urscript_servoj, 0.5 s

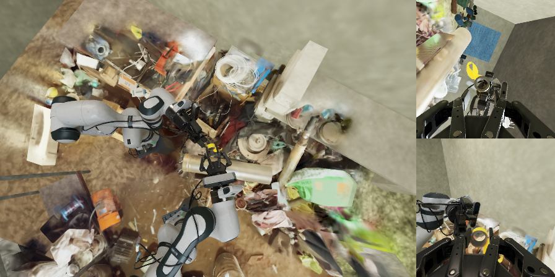R joints 27 -34 3 -130 77 132 -85, 385 23 654, 22 94 -24, 97 -23 0, 40. L joints -19 -49 0 -151 -106 124 -1, 362 62 640, 31 -94 12, 28 22 93, 54. Camera 346 -29 1394, 6 13 -99, 91 -41 0
servoj([0.4635, -0.6019, 0.0548, -2.2705, 1.3482, 2.3041, -1.4822]) # right
rq_move(140) # right
servoj([-0.3306, -0.8529, 0.0075, -2.6279, -1.8585, 2.1562, -0.0213]) # left
rq_move(99) # left

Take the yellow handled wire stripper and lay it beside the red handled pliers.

rq_move(254) # right
servoj([-0.3417, -0.7807, -0.0349, -2.5738, -1.9112, 2.1893, 0.0167]) # left
rq_move(98) # left
